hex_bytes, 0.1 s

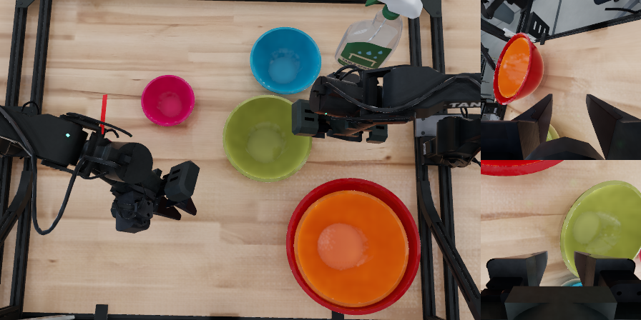R 165 810 205, -31 95 0, -95 -31 2, 35. L -97 754 44, 63 64 -44, -76 62 -18, 36. Camera 929, 1 98 18, 100 -1 0

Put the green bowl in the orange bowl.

80480380B8008008008BD8017F87FC8008008008CF
